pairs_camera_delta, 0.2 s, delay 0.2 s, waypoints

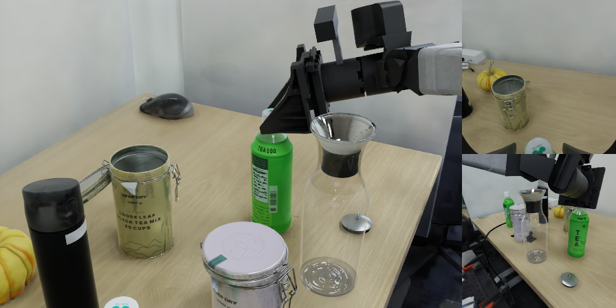R 61 -50 850, -95 14 29, 20 -45 87, 58. Camera 555, 0 -88 -48

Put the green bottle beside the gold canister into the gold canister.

position x=+0 y=-1 z=+2 rotation rx=+0.4 ry=+0.1 rz=+0.4 grip=-58
